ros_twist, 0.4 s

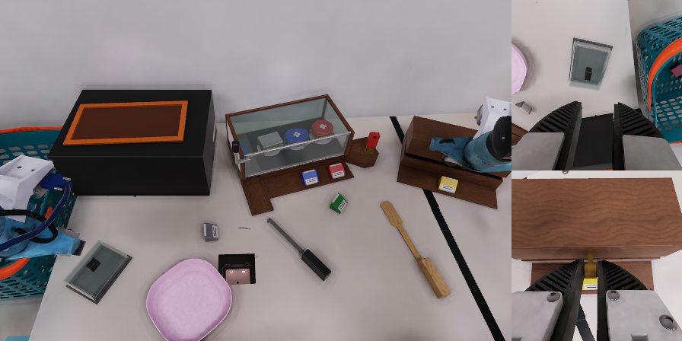R 412 -443 221, 51 -25 -83, -42 -91 1, 14. L 243 305 280, 34 -6 -94, 28 96 4, 35. Camera -15 15 752, 63 -4 -77, -6 -100 0

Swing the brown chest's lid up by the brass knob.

right_twist: {linear: {x: 0.095, y: -0.045, z: 0.090}, angular: {x: -0.06, y: -0.14, z: 0.01}}
right_gripper: {position: 0.000}
left_twist: {linear: {x: 0.000, y: 0.000, z: 0.000}, angular: {x: 0.00, y: 0.00, z: 0.00}}
left_gripper: {position: 0.036}
